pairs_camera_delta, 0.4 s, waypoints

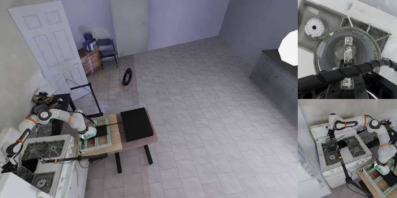R -1300 721 1512, 11 84 53, -87 34 -35, 16. Camera 1767, 0 -71 -70

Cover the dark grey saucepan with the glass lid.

position x=+2 y=+0 z=+2 rotation rx=+0.2 ry=-0.1 rz=-0.3 grip=-15
